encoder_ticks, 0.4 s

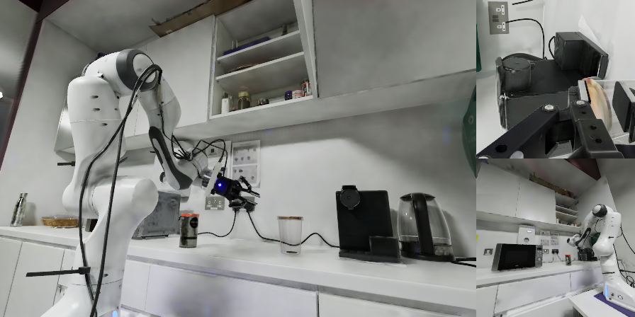R joints 12 -24 -11 -149 -81 107 31, 430 -214 597, 19 -92 -35, -8 34 -94, 25. Camera -373 -580 529, 85 47 25, 48 -88 3
2180,1779,1926,356,1124,3268,2402,25

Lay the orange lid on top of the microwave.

2155,1762,1921,203,750,3341,2609,25
